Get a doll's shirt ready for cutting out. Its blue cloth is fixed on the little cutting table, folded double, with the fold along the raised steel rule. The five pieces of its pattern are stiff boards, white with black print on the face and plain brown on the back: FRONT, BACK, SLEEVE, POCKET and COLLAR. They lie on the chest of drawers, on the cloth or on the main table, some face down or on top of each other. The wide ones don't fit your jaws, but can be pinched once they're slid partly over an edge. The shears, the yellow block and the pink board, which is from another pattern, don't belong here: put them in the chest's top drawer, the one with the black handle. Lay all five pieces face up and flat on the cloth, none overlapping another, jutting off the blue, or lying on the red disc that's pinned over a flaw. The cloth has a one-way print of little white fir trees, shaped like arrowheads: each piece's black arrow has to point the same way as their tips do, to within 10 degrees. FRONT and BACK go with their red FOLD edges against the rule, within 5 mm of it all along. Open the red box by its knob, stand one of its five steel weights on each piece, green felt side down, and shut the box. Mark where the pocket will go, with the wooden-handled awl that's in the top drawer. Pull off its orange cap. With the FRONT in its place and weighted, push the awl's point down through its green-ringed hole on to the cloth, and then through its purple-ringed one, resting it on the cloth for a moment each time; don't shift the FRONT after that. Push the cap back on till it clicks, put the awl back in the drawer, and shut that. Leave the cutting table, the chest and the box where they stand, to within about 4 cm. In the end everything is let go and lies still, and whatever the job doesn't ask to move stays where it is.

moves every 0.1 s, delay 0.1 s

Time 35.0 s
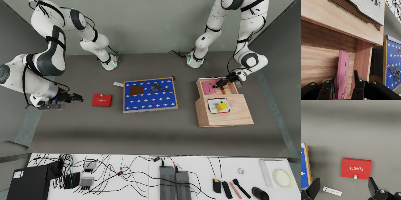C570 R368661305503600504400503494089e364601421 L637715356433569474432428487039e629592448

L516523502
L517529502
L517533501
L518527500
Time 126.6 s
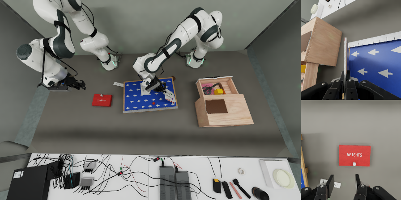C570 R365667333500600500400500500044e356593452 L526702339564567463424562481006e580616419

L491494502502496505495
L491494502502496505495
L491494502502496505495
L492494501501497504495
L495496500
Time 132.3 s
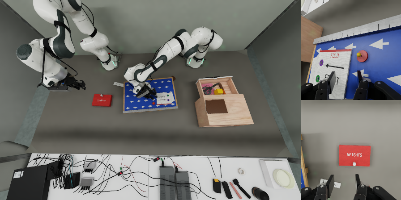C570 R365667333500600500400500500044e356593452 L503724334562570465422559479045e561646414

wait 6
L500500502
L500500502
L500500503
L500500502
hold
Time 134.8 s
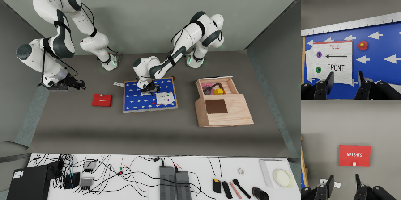C570 R365667333500600500400500500044e356593452 L505713342528594481404527493050e585617414

L562523545517497525500
L549531534511497518500
L527529523505497510500
L507523515503498506500
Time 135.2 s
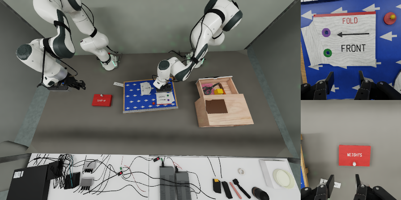C570 R365667333500600500400500500044e356593452 L523721353504600499400504496050e603602422

L496510508502498504500
L492501502501498504500
L492497498501497504500
L493496497501497504500
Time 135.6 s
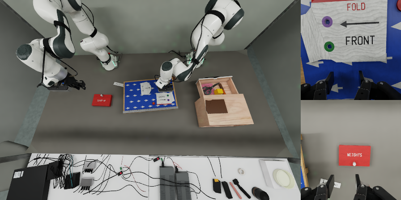C570 R365667333500600500400500500044e356593452 L525726357503600500400503496050e604601423

L493497497501497503500
L494497497501497503500
L495497497501497503500
L497497497
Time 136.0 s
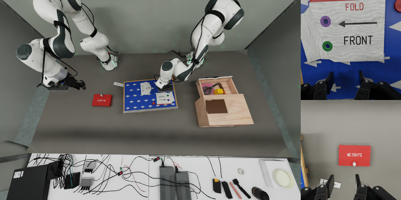C570 R365667333500600500400500500044e356593452 L524725357501600501400501495050e604601423

L499498496
L500498496
L500498497
L499498499
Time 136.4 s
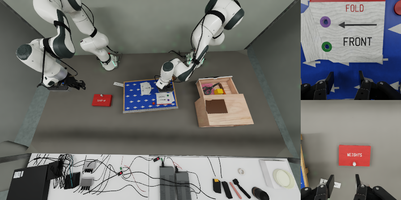C570 R365667333500600500400500500044e356593452 L523725356499600501400499493050e605601423

hold
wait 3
L500504501
L500508501
L500511501
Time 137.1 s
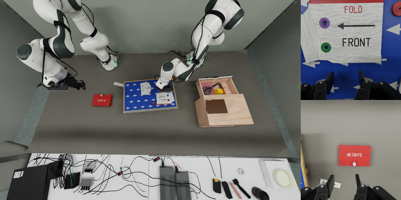C570 R365667333500600500400500500044e356593452 L523725356499600501400499494050e604601423

L500515501500500499500
L499515501
L499516501
L499515499
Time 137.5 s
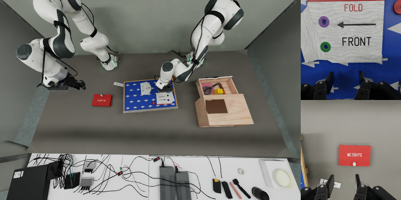C570 R365667333500600500400500500044e356593452 L523726356500600501400500494050e604601423

L500514498
L500514497
L499513497
L499514497
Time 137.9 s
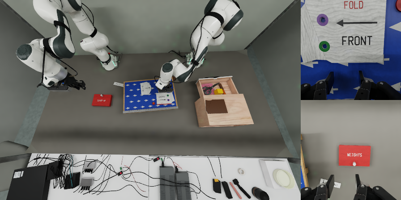C570 R365667333500600500400500500044e356593452 L523727357500600502400500494050e604602422

L499514498
L500513497
L500511497
L500510497
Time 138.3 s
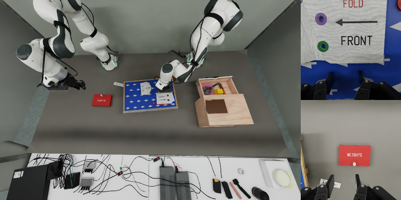C570 R365667333500600500400500500044e356593452 L523728357499600503400500494050e603602422

L500509497
L500509497
L501509497
L501507498
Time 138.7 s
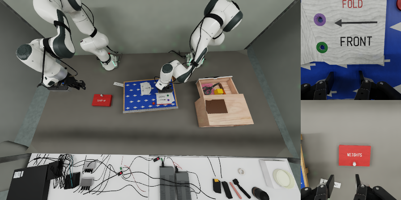C570 R365667333500600500400500500044e356593452 L523729356499600502400500494050e603603421

L501504499
L501504500
L501502498
L501499496
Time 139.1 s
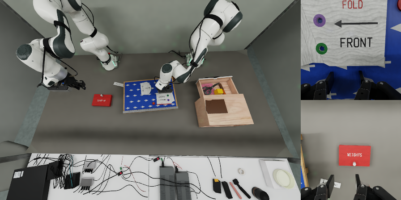C570 R365667333500600500400500500044e356593452 L523730356500600501400500494050e603603421

L500499492
L500499488
L499499484
L498500481
L497502481
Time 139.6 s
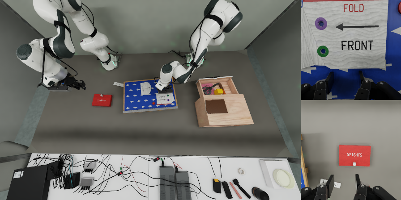C570 R365667333500600500400500500044e356593452 L523730354500600500400500494051e603603420

L496504481
L496505482
L497507482
L497508485
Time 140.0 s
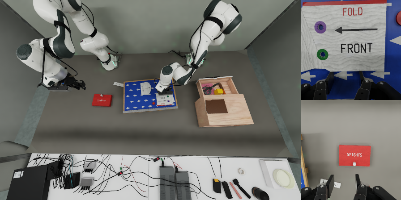C570 R365667333500600500400500500044e356593452 L523730350500600499400500493051e603604418

L498508484e496511484
L497508482
L498505481e496512484
L497505479
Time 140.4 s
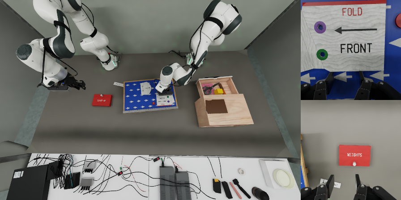C570 R365667333500600500400500500044e356593452 L522730349500600499400499493051e603605417

L497506480
L497507485
L498508489
L498507490
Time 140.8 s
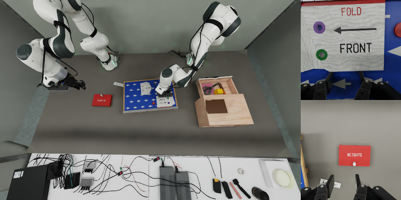C570 R365667333500600500400500500044e356593452 L522730346500600499400500492051e602606415

L498507490
L498506490
L498504490
L498503490
L500500500500500500500
hold
L500499500
L501498501
L501498501
L501497502
L502496502
L502495502
L502494503
L502494503
L502494503
L502494503
L502494503
L502494503
L502494503
L502494503
L502494503
L502494503
L502485504
L503475505
L517457502500505500500
L531440500500510500500
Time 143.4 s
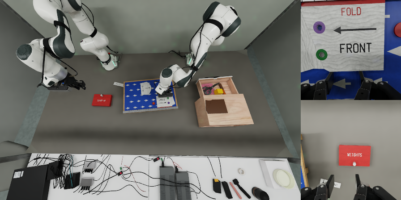C570 R365667333500600500400500500044e356593452 L522729346500600499400500492051e603606416

L558440492501518500500
L583447484500525500500
L602460477499529500500
L611470472499530500500
